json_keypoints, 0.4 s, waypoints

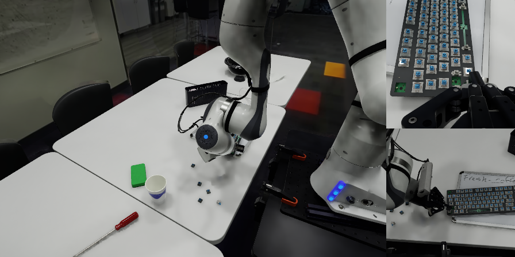R 366 -108 64, 0 -73 -68, -99 -7 7, 2. Camera 154 567 689, 41 -68 -60, -87 -50 -2
{"arm": {"points": [366.0, -19.4, 145.7, 377.0, -106.8, 63.4, 354.9, -108.3, 65.1]}}

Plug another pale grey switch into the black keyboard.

{"arm": {"points": [364.5, -23.3, 142.8, 375.2, -111.1, 61.0, 355.3, -112.6, 62.5]}}
